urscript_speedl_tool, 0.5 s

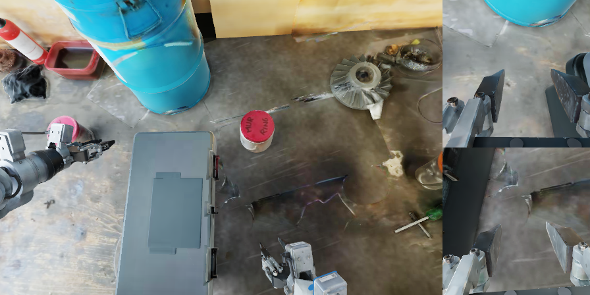R 50 675 -37, -33 79 51, 94 25 22, 47. L -385 654 222, 30 79 54, 95 -24 -17, 46. Camera 837, -10 95 29, 99 10 0

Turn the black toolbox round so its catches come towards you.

speedl(in_tool([-0.074, -0.074, 0.049, 0.19, -0.38, 0.25]), a=5) # right
rq_move(139) # right
speedl(in_tool([-0.064, 0.030, 0.031, -0.21, -0.39, -0.19]), a=5) # left
rq_move(139) # left
